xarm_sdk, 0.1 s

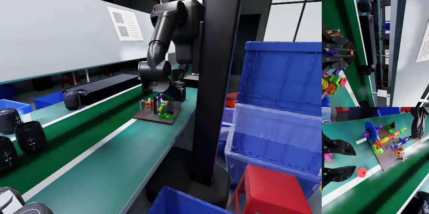R 147 -310 192, 24 52 -82, 91 -43 0, 30. L 164 12 223, 86 -50 -10, -50 -87 2, 12. Camera -341 1039 533, 40 -83 -38, -90 -43 0
right.set_servo_cartesian([146.6, -309.9, 191.7, -179.7, -35.0, 64.7])
right.set_gripper_position(245)
left.set_servo_cartesian([164.3, 12.3, 222.6, 170.5, -84.0, -20.6])
left.set_gripper_position(100)

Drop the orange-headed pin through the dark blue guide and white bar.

right.set_servo_cartesian([146.8, -310.1, 191.8, -179.6, -35.0, 64.6])
right.set_gripper_position(252)
left.set_servo_cartesian([164.2, 12.3, 218.7, 173.2, -83.7, -23.3])
left.set_gripper_position(0)
